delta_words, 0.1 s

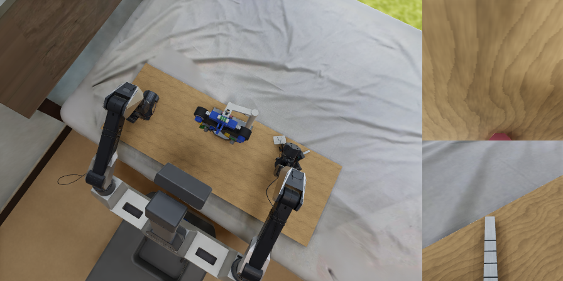R 429 1194 196, 63 71 31, 44 1 -90, 10. L -418 1200 437, -66 70 27, -38 0 -92, 13. Camera 1229, 0 97 23, 100 0 0

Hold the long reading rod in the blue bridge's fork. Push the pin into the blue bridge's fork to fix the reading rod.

R left 5 up 27 near 1 tipnear 1 close 10 L right 5 up 28 near 1 tipaway 2 ccw 1 tipright 2 close 13
